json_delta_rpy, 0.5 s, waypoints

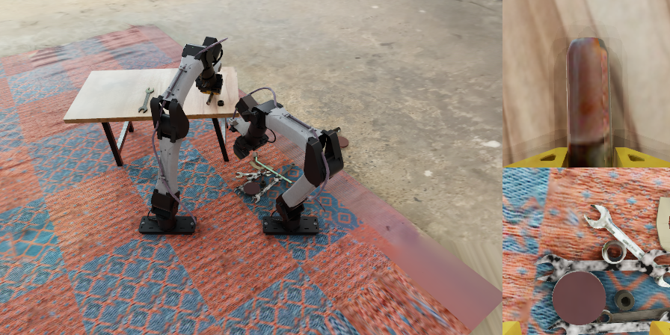R 199 -63 198, 33 25 -91, 69 -72 5, 56. L 432 74 306, 51 -5 -86, -12 -99 -2, 18. Camera -741 -84 990, 73 0 -68, 0 -100 0

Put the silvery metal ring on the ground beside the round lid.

{"right": {"position": {"x": -2.2, "y": -10.1, "z": -20.7}, "rotation": {"roll": -2.9, "pitch": -0.7, "yaw": -4.8}}, "left": {"position": {"x": 4.5, "y": -7.3, "z": 1.4}, "rotation": {"roll": -0.9, "pitch": -1.0, "yaw": -0.7}, "grip": 0.14}}
